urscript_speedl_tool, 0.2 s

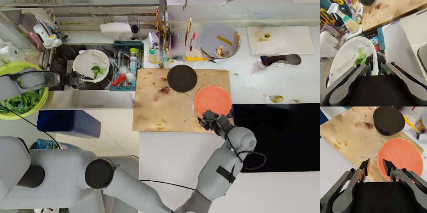R 219 952 230, -27 82 50, 76 -14 64, 41. L -384 987 444, 64 71 29, -2 40 -92, 10. Camera 1109, 0 96 28, 100 0 0

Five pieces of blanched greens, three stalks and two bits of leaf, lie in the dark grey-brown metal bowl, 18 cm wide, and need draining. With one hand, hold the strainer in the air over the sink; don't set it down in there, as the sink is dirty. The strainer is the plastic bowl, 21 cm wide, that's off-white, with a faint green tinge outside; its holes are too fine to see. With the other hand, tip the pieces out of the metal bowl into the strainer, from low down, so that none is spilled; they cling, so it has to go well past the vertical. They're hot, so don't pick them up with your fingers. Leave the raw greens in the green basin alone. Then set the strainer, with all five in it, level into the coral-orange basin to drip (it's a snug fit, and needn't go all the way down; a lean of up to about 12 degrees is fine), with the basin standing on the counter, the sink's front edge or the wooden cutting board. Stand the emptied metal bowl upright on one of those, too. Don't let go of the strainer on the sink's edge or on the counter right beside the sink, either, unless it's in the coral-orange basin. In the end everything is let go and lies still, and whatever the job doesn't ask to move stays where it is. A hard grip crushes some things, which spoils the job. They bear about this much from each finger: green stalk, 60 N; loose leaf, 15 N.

speedl(in_tool([-0.030, -0.003, 0.000, 0.01, -0.02, 0.00]), a=5) # right
rq_move(149) # right
speedl(in_tool([0.000, 0.000, 0.000, 0.00, 0.00, 0.00]), a=5) # left
rq_move(255) # left
